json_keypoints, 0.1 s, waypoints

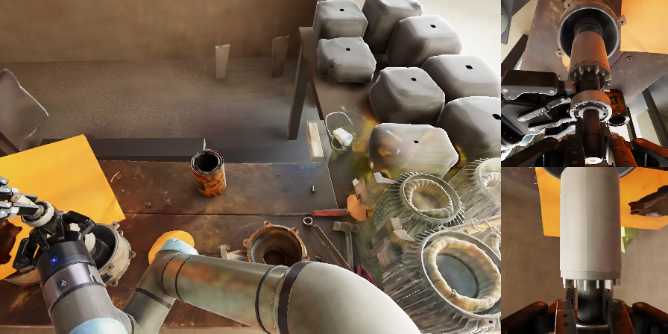R 282 443 316, 72 67 -17, -69 73 -1, 30. L 281 445 373, 30 -57 -77, 88 47 -1, 20. Camera 42 38 815, 60 1 -80, 2 -100 0
{"right": {"points": [195.4, 361.9, 336.8, 298.8, 424.5, 316.3, 264.2, 461.2, 315.9]}, "left": {"points": [245.0, 512.9, 465.2, 298.5, 454.4, 372.9, 262.8, 435.2, 373.3]}}

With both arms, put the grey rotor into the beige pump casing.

{"right": {"points": [196.5, 359.0, 352.2, 289.2, 433.6, 333.8, 275.1, 448.4, 333.8]}, "left": {"points": [246.4, 511.3, 475.0, 291.4, 447.9, 383.1, 273.7, 438.3, 383.2]}}
